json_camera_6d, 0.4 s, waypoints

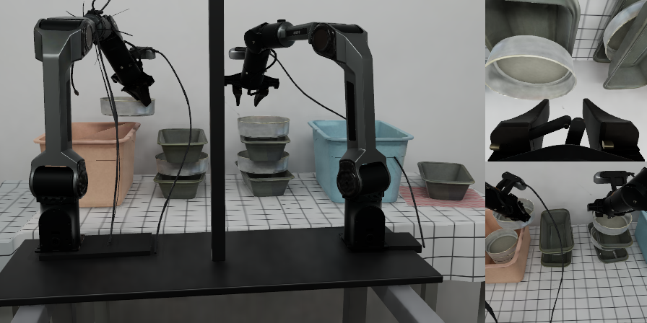R 12 -165 1479, -14 58 81, -99 -3 -15, 41. L -256 -161 1449, 36 71 61, -77 -15 63, 4. Camera 414, 0 -98 -22
{"right": {"position": [0.012, -0.165, 1.479], "rotation": [0.061, 0.816, -0.574, -0.988, -0.031, -0.148], "gripper": 0.041}, "left": {"position": [-0.256, -0.161, 1.449], "rotation": [-0.536, 0.689, -0.488, -0.765, -0.153, 0.625], "gripper": 0.004}}

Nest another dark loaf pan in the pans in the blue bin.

{"right": {"position": [-0.091, -0.107, 1.506], "rotation": [-0.110, 0.846, -0.521, -0.956, -0.234, -0.178], "gripper": 0.042}, "left": {"position": [-0.351, -0.146, 1.440], "rotation": [-0.370, 0.716, -0.592, -0.834, 0.024, 0.551], "gripper": 0.000}}
